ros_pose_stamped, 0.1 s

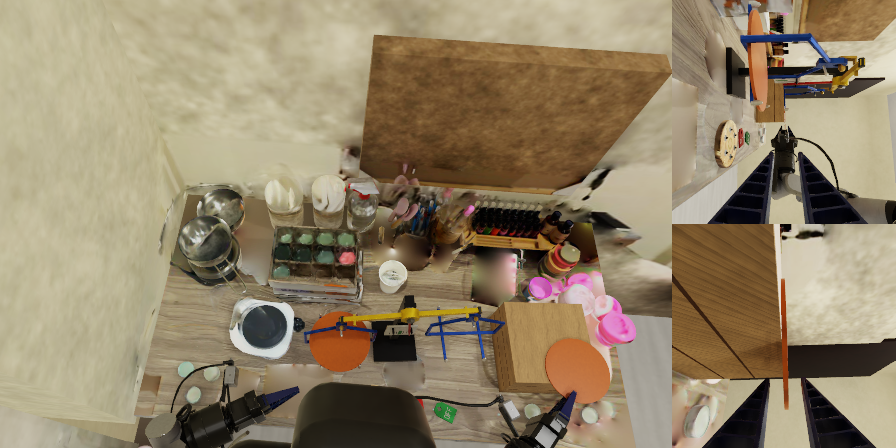R 270 -529 127, 82 -58 0, 0 0 100, 31. L 236 92 132, 51 -86 0, 0 0 100, 25. Camera 31 14 1301, 48 1 -88, 7 -100 2
right_pose: {position: {x: 0.2699, y: -0.5287, z: 0.1267}, orientation: {x: 0.627, y: 0.326, z: 0.326, w: 0.628}}
right_gripper: {position: 0.0312}
left_pose: {position: {x: 0.2356, y: 0.0921, z: 0.1319}, orientation: {x: 0.683, y: 0.187, z: 0.188, w: 0.681}}
left_gripper: {position: 0.0249}

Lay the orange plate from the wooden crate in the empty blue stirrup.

right_pose: {position: {x: 0.2718, y: -0.5310, z: 0.1276}, orientation: {x: 0.627, y: 0.326, z: 0.325, w: 0.629}}
right_gripper: {position: 0.0000}
left_pose: {position: {x: 0.2356, y: 0.0921, z: 0.1318}, orientation: {x: 0.683, y: 0.187, z: 0.189, w: 0.681}}
left_gripper: {position: 0.0253}
